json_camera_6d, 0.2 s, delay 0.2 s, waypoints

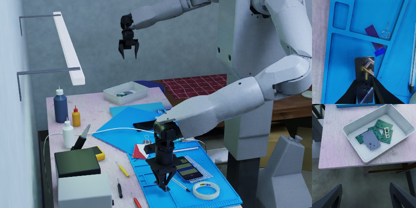R -142 -256 2474, 12 93 -34, -98 6 -17, 63. L 23 268 1541, -4 90 44, 87 -19 45, 22. Camera 888, 0 -92 -39
{"right": {"position": [-0.142, -0.256, 2.474], "rotation": [0.133, -0.355, -0.925, -0.984, 0.061, -0.165], "gripper": 0.063}, "left": {"position": [0.023, 0.268, 1.541], "rotation": [-0.489, -0.398, 0.776, 0.872, -0.186, 0.454], "gripper": 0.022}}

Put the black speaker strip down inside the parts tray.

{"right": {"position": [-0.139, -0.254, 2.477], "rotation": [0.127, -0.353, -0.927, -0.985, 0.068, -0.161], "gripper": 0.064}, "left": {"position": [0.022, 0.264, 1.537], "rotation": [-0.491, -0.400, 0.774, 0.871, -0.193, 0.453], "gripper": 0.000}}
